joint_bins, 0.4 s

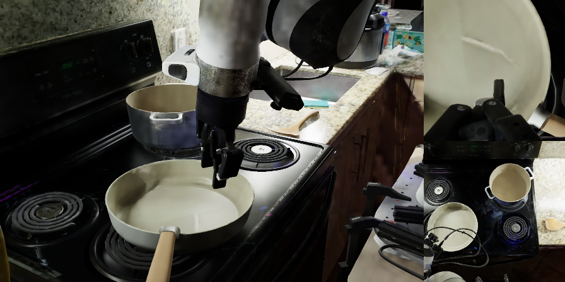R joints 19 5 36 -130 -25 131 22, 339 400 226, 20 -16 -97, -75 61 -26, 49. Camera -16 1007 594, 46 -79 -41, -86 -51 0

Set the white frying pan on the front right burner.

136 143 125 132 115 132 145 140
